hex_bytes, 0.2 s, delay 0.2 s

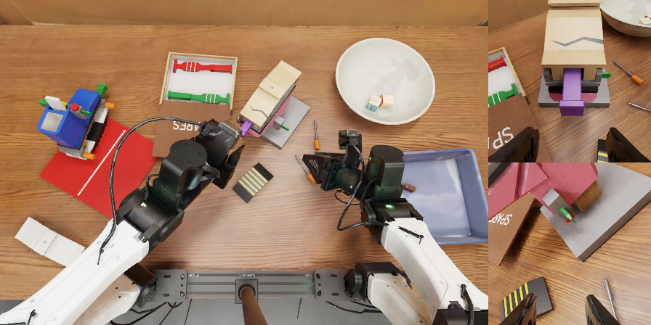R 170 701 233, -59 53 61, 79 53 30, 34. L -21 611 235, 50 50 71, 82 1 -58, 41. Camera 816, 1 95 30, 100 -1 0

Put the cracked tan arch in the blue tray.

88D79682C8A18AD97DA6B800800800800800800928
